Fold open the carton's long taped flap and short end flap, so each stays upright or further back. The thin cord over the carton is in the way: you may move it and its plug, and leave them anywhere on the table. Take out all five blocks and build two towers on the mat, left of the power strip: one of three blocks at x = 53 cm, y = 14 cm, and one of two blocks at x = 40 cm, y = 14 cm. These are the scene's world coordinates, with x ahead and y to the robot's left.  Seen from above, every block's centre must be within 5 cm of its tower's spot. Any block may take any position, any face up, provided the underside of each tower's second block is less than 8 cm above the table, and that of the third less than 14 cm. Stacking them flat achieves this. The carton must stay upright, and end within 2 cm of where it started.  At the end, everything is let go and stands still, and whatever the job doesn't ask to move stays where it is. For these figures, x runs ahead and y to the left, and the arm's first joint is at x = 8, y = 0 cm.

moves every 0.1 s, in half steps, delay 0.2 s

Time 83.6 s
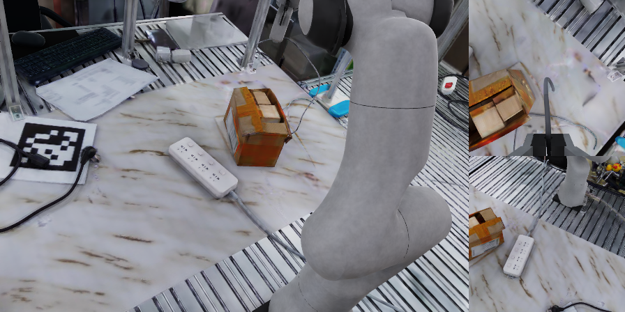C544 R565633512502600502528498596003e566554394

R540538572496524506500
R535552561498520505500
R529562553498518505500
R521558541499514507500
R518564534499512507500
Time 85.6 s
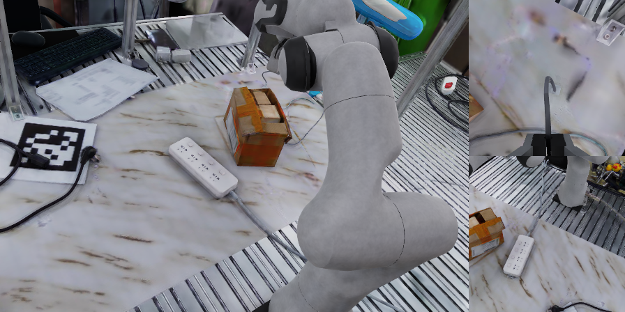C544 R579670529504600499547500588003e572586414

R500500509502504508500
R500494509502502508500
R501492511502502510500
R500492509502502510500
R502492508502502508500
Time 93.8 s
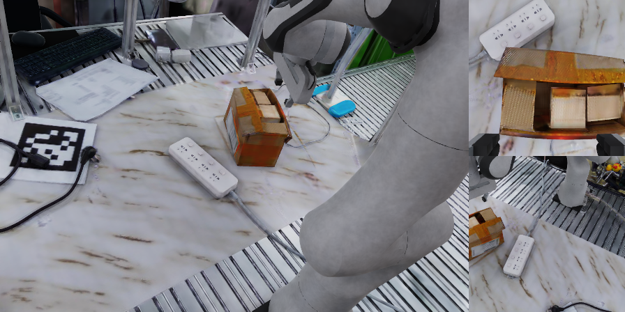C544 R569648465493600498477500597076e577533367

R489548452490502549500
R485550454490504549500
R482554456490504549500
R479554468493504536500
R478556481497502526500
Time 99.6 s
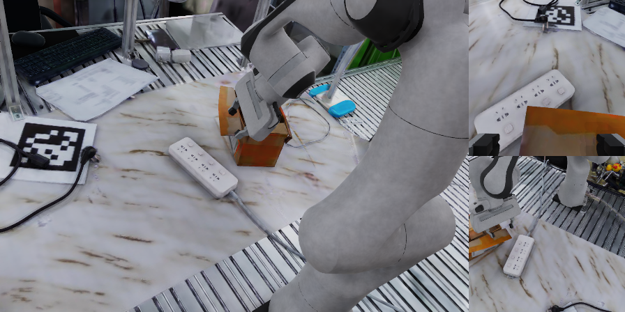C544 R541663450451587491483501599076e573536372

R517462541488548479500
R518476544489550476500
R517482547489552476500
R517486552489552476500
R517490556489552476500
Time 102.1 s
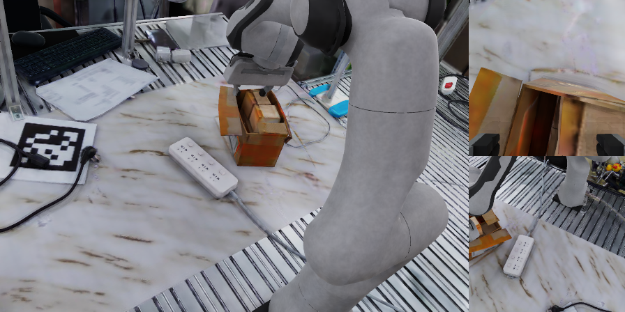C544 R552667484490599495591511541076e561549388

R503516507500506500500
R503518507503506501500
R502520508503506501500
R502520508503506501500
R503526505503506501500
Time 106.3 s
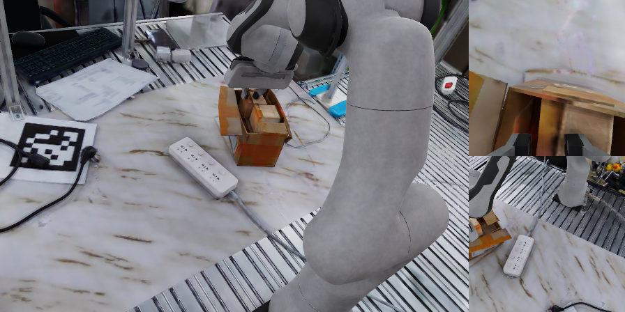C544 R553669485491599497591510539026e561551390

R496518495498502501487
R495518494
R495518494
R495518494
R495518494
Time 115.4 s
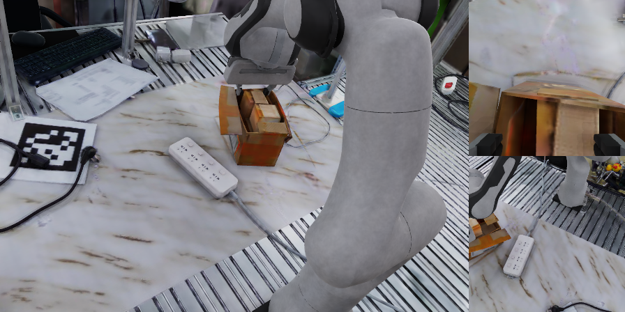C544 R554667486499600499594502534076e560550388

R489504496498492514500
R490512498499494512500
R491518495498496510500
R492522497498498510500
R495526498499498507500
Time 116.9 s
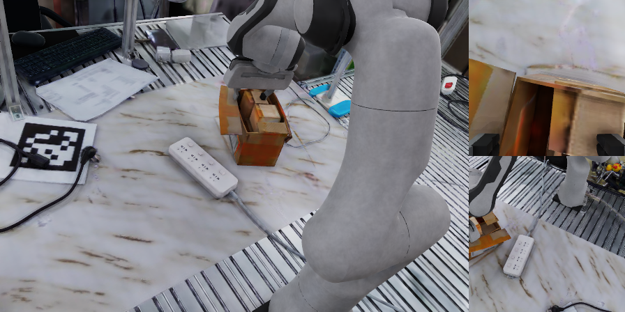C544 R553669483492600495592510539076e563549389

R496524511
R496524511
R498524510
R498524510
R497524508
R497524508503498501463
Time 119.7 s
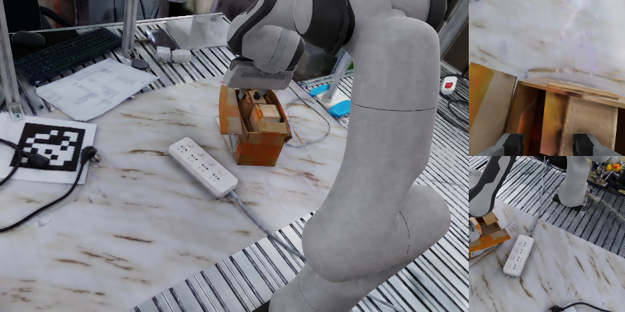C544 R552669484490599497591511539038e563550389

R498520501497500499483
R496514502497500499505e491512509
R498512501497500499505
R501512502
R501512502
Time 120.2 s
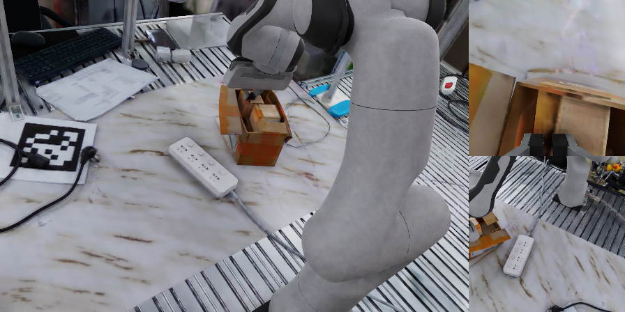C544 R552669484489599497591511539007e563550390

R501512502
R501512502
R501512502
R501512502
R501512502
R501512502
R501512502
R501512502
R501512502
R501512502
R501512502
R501512502
R501512502
R501512502
R501504502
R501498502
R501490502
R501482502
R501474502
R501468502
R501468502
R501468502
R501468502
R501468502
R501470502
R499474498
R500482496
R501490493
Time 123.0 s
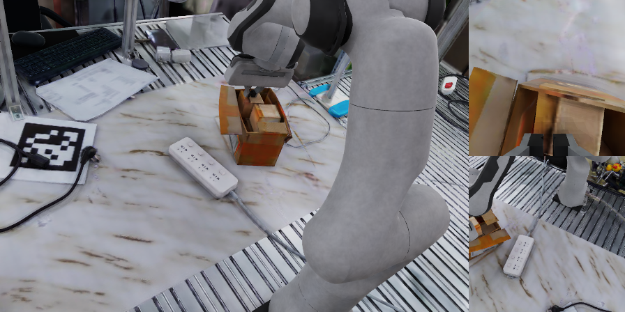C544 R552667485490599496591511540007e562550389

R503496492
R506502493
R503504492
R503504492
R502502495
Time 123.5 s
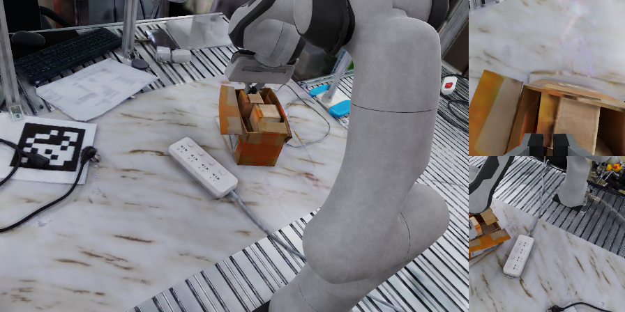C544 R552665485490599496591511539007e562549388

hold
hold
hold
hold
hold
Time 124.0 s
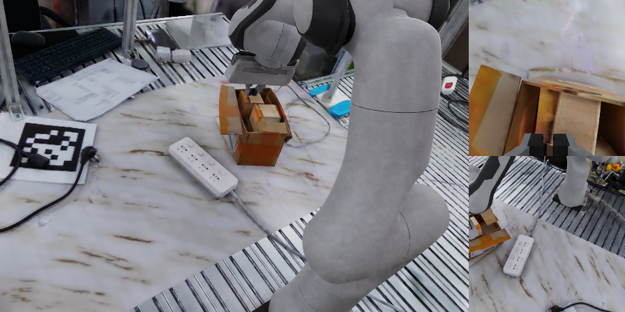C544 R553665484490599495591511539007e562549388

hold
hold
hold
R499502503502498499540
R498502501500498500540
R498502501500500500540
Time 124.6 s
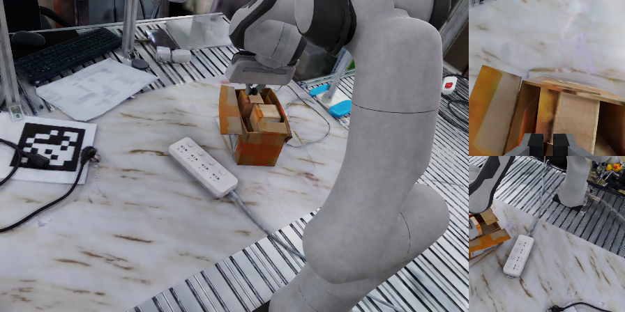C544 R553665484490599496591511539021e563548388

R500502500500500500526
R501500502500500500514
hold
R506502508500506496500
R510504513503510492500
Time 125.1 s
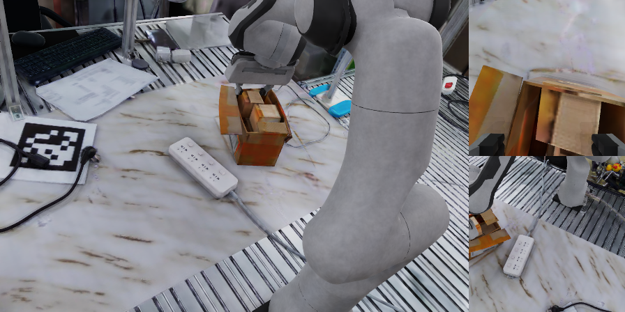C544 R552665484490599496591511540069e563548388

R516508519504516489500
R517510523505518487500
R518514525504518485500
R516520526504516485500
R510526522503510488500
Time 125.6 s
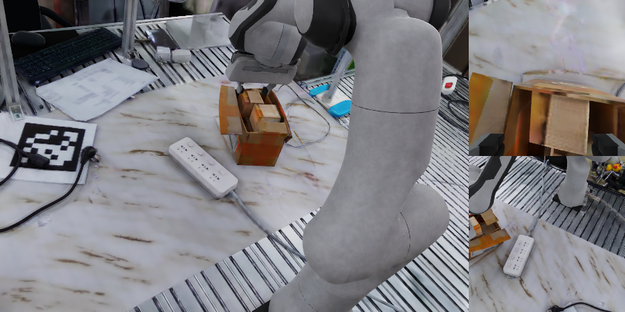C544 R554664486494600498595506531069e562549388

R507530519502506490500
R506532517501502493500
R506530517501502493500
R504530518
R503528516
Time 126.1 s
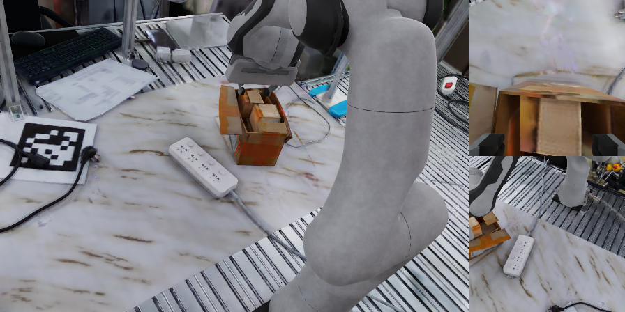C544 R555667486498600500596502527069e561550389

R501526517
R500526515
R498524514
R498524514
R498524514
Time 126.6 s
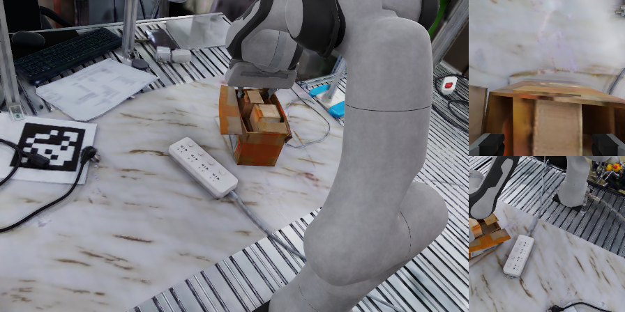C544 R556669486499600500596501527069e560551390

R497524512
R497522512
R498520514
R498516514
R498516514
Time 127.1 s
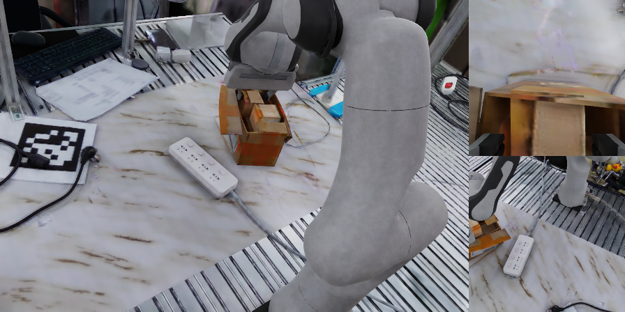C544 R556671486499600500596501527069e559552390

R498514514
R498514514
R498514514
R498514514
R497514512
R499514512
R498514510
R498514510
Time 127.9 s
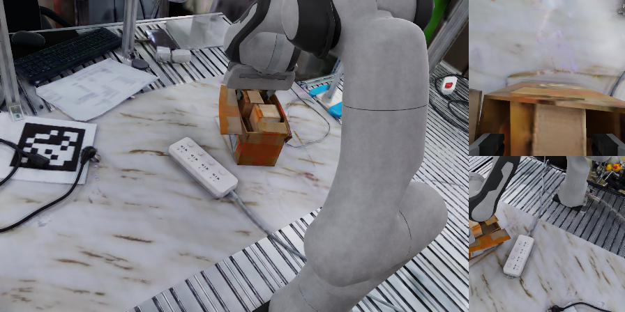C544 R556671487500600500596500527069e559552390

R500514509
R499514507
R499514507
R499514507
R499514507
R499514507
R499514507
R499514507
R501506506
R501498506
R501488506
R500480504
R499472503
R500466500
R500468496
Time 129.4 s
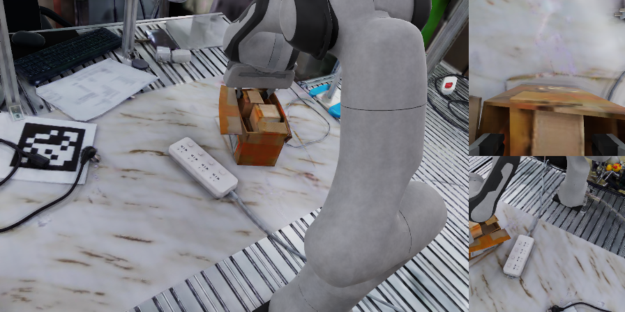C544 R555670488501600502596499527069e558552390

R501472493
R500476491495500503500
R501478488495500503500
R501478488495500503500
R501478488
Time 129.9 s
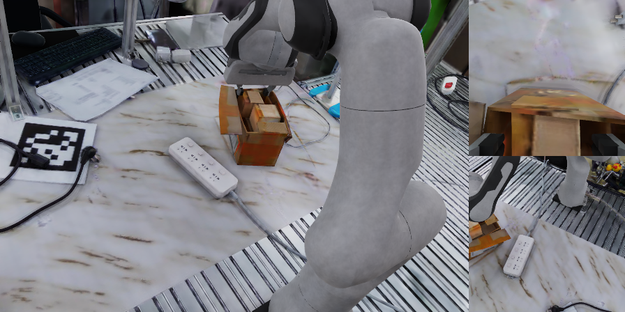C544 R555669489501600502596498527069e558552390

R502480490
R500482491
R500486491
R501494493
R501500493
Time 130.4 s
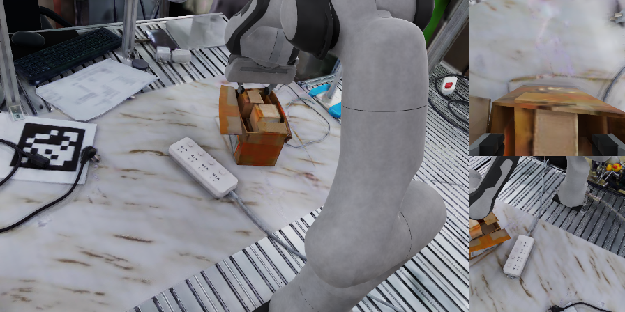C544 R555666489500600500597500526069e559551389

R504504494
R504506494
R502504495
hold
hold
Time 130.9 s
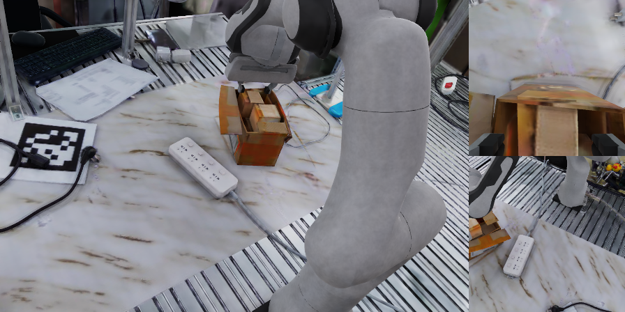C544 R555666488500600499597500526069e559551389

hold
hold
hold
hold
hold
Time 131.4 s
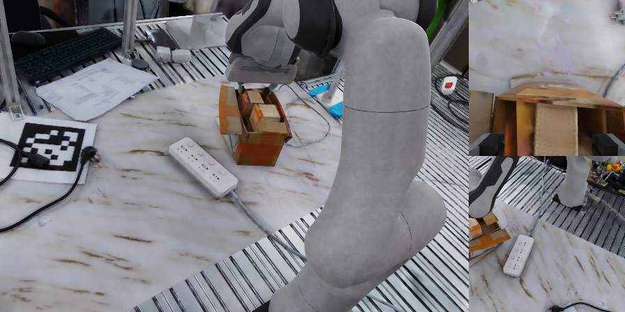C544 R556666488500600499596500526069e559551389

hold
hold
hold
hold
hold
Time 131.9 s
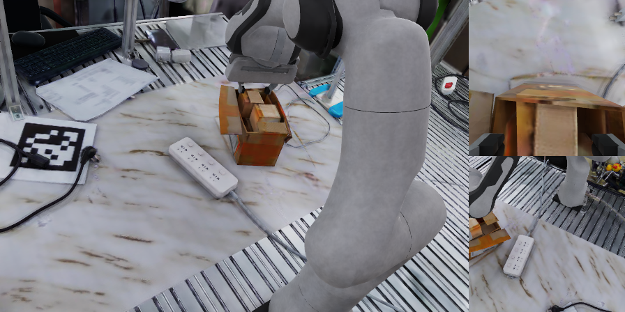C544 R555666488500600500596500527069e559550389

hold
R500506504500496500500
R498510505
R499516507
R501520506
R503522507
R503526507
R504528509
R505532511
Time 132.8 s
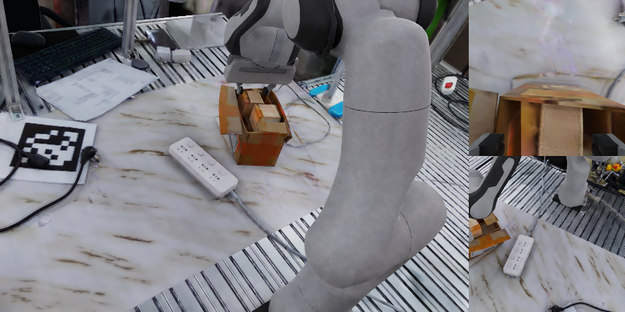C544 R554667487500600500596500528069e559551389

R505532511
R506532513
R508532512
R508530512
R506530513
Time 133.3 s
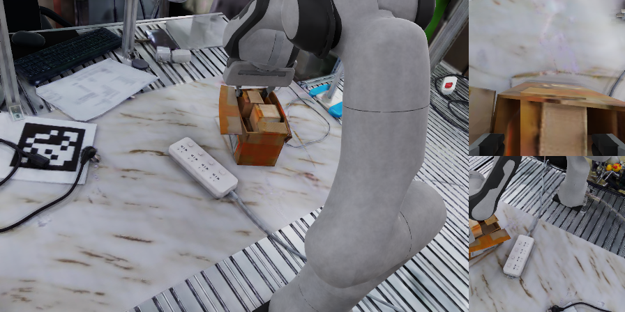C544 R554669487500600500596500528069e559551389

R507532510
R507532510
R507532510
R507532510
R507532510
R507532510
R507532510
R507532510
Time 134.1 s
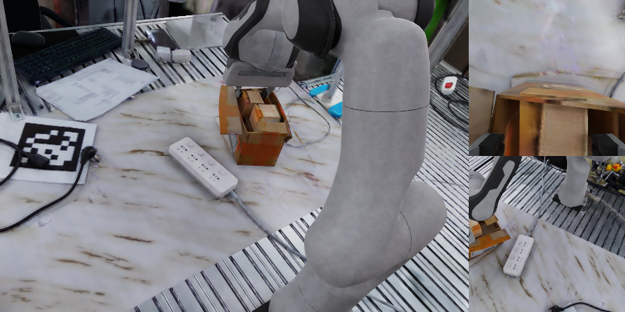C544 R555669487500600500596500529069e559551389

R507532510
R507532510
R507532510
R507532510
R507532510
R507532510
R507522510
R507514510
R507506510
R507496510
R507488510
R507480510
R507480510
R507480510
R504482509
R503482507
R503486505
R501490502
R498494501
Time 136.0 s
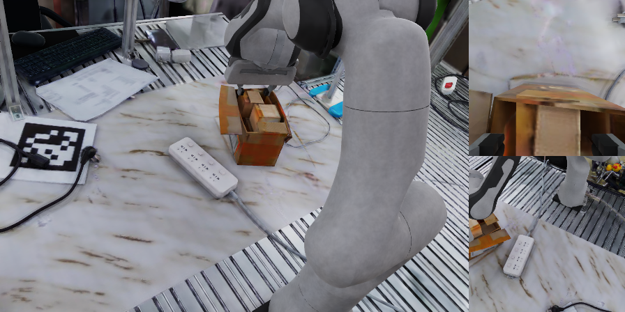C544 R555667488500600501596500528069e559551389

hold
hold
hold
hold
hold
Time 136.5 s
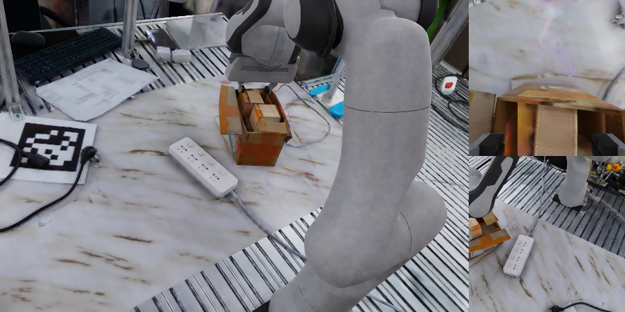C544 R555666488500600500596500528069e559550389

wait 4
R496506495500494500500
R493508490500490500500
R492512488500488500500
R493514485500488500500
R496518486500490500500
R499520489500492500500
R501520493502494499500
R503522497503494501500
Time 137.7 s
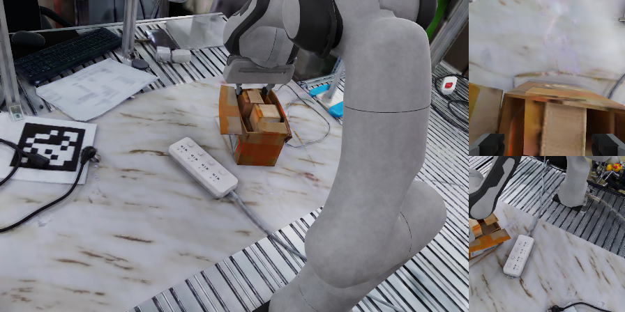C544 R554667487500600499595500532069e559551389

R504524498503494501500
R503526501503494501500
R503528501
R503528503
R503526503505496502500
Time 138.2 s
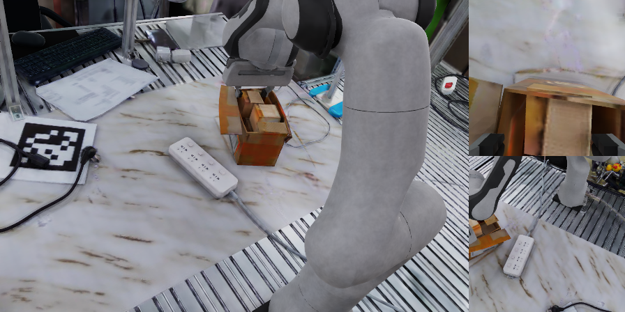C544 R554668486501600498594500533069e559551389

R503526503505498502500
R503528503
R505532502
R505532502
R505532502
R505532502
R505532502
R505532502
R505532502
R505532502
R505532502
R505532502
R505532502
R505532502
R505532502
R505532502
R505522502
R505514502
R505506502
R504496500
R504488500
R504480500
R504480500
R504482500
R504486498
R505490497
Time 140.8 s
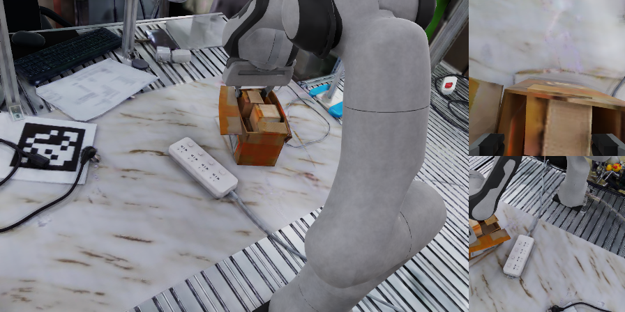C544 R554667486500600499594500533069e559551389

R505492496
R505492496
R505494496
R504496494
R504498494
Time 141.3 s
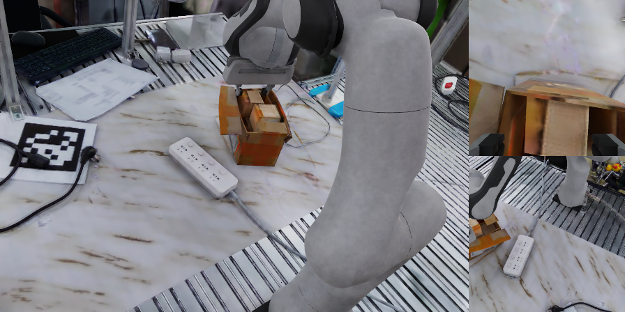C544 R554666487500600499594500533069e559550388

R503500497
hold
hold
hold
hold
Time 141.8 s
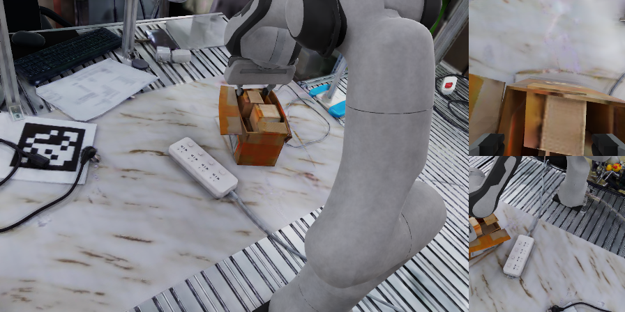C544 R554666486500600500594500534069e559549388

hold
R488500497498496505509
R479500492494492511509
R471500489492490517506
R465502485490490522500
R474504488491494519500
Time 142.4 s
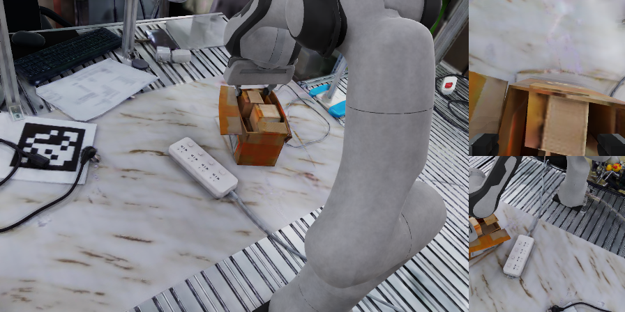C544 R553666485499600500593501538077e560549388

R484508490493498514500
R490510493494502511500
R490514493493504510500
R491516495495504509500
R491520495495502509500
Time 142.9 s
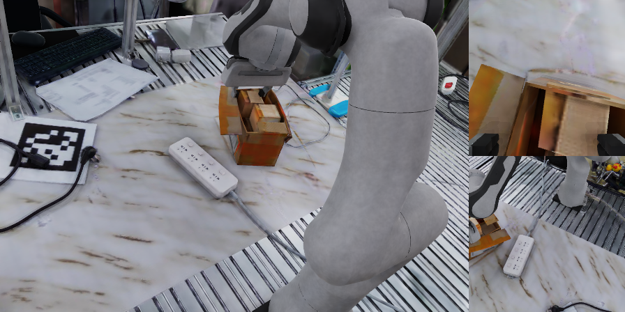C544 R551667484494600497591506541077e561549388

R492522497497502508500
R493526499497504508500
R493522503497504508500
R492520506499504507500
R493518508499504507500
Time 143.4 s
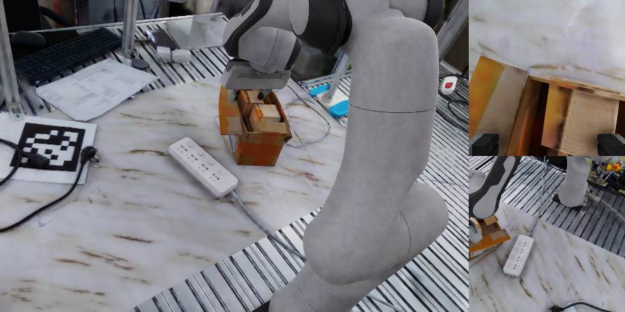C544 R551669482494600496591507541077e561549388

R493518508499504507500
R493518508499504507500
R493518508499504507500
R493518508
R492518506
R492518506
R492518506
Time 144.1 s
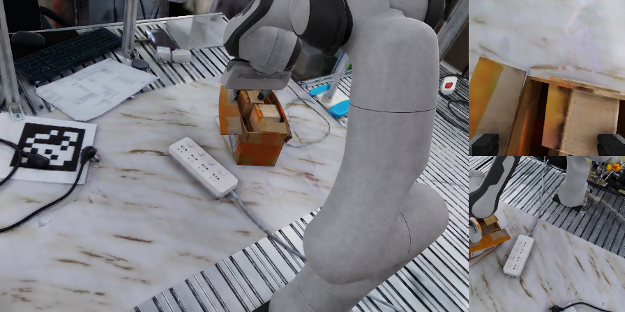C544 R551669482492600496591509540077e561549388

R492518506
R494518505
R494518505
R494518505
R494518505499500503478
R494518505499500503478
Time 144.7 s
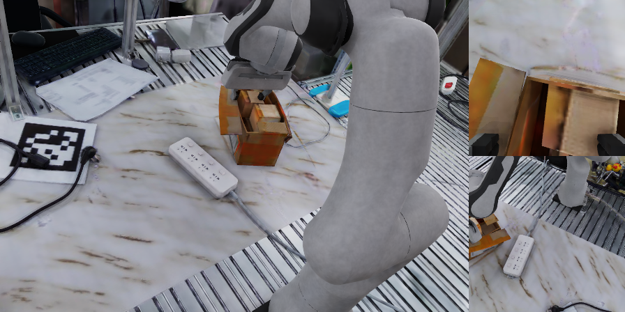C544 R551669483491600496591509539077e561549388

R493518503498500501491
R493518503498500501510
R495518504
R497518503
R497518503
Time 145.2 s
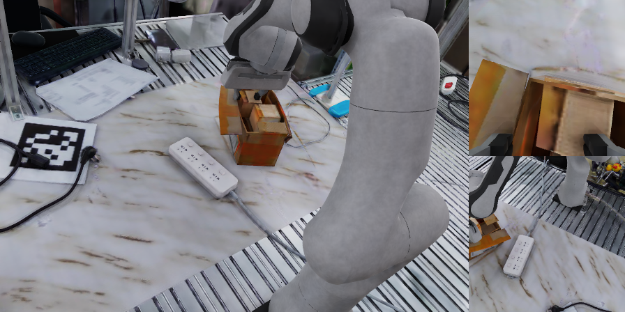C544 R550669483490599497591510540055e562549388

R497518503
R497518503
R497518503
R498518505
R498518505
R498518505
R498518505
R498518505
R498518505
R498518505
R498518505
R498518505
R498518505
R498510505
R498502505
R498494505
R498488505
R497480503
R497472503
R497472503
R499472503
R498474501
R500476500
R500478500
R502484499
R502492499
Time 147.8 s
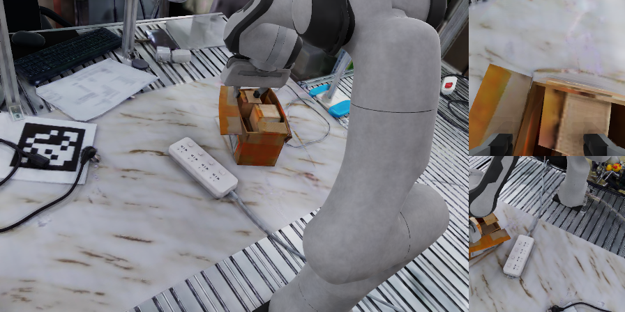C544 R550667483490599496591511540055e562549388

hold
R501506497
R502506499
R502506499
R502506499
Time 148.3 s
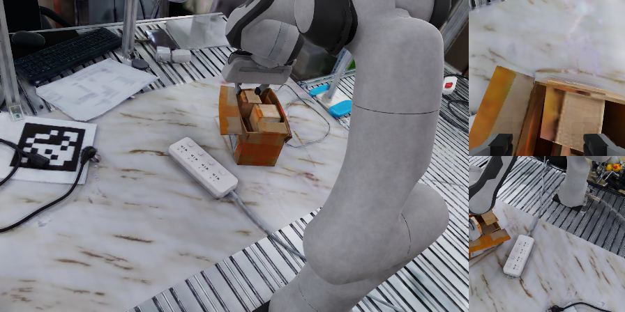C544 R550664483490599496591511540055e562548387

R502506499
R502506499
R502506499
R502506499
R501506502
R501504502
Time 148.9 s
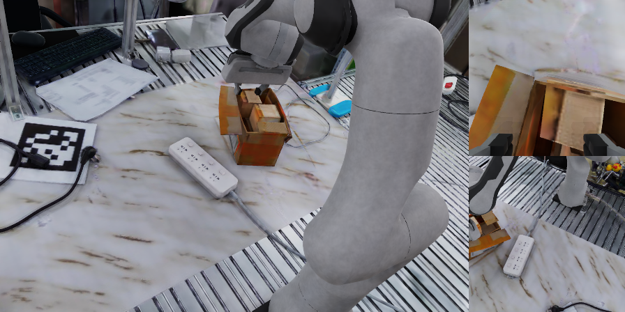C544 R550665483490599496591511540055e562548387

R499504503
hold
hold
hold
R500500504
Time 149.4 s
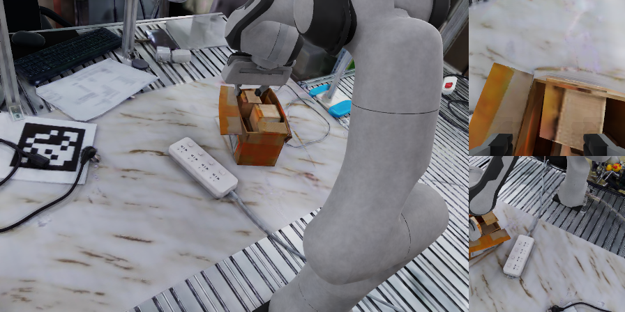C544 R550665483491599495591511540055e562548387

R500500504
R505500511501506497514
R511502515502512495514
R516504519503516492509
R515506524504518489500
R514508526504518489500
R513508527504518489500
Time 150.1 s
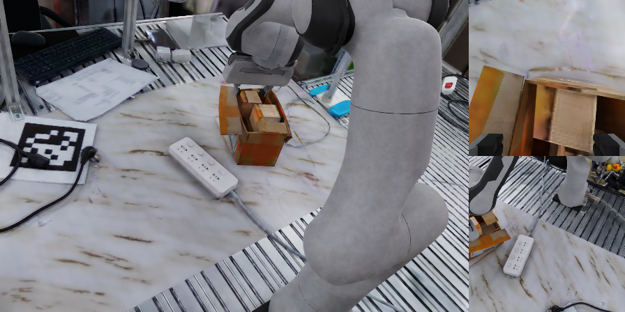C544 R552665484493600497594507533070e561549387

R513508527504518489500
R514510526504518489500
R510512522504512494500
R506514517503506497500
R503516512
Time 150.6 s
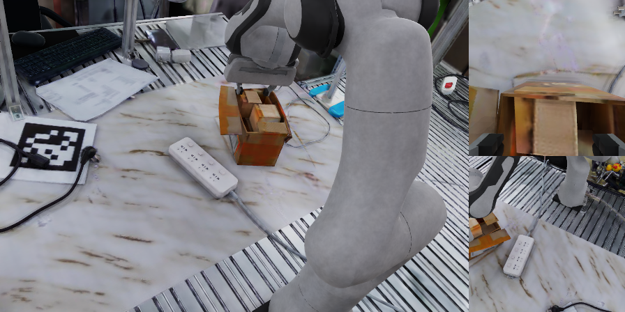C544 R555667487499600499597501523070e559550389

R502516508
R500516509
R500518509
R497516508
R497514508
